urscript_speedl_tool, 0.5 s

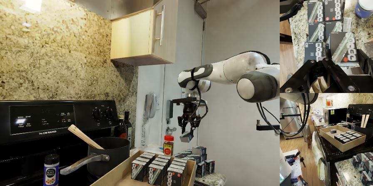R 273 206 934, -16 92 -36, -67 17 73, 48. Camera 325, 0 0 100, 100 -5 0

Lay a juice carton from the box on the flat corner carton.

speedl(in_tool([-0.025, -0.010, 0.056, 0.00, 0.00, 0.00]), a=5)
rq_move(150)
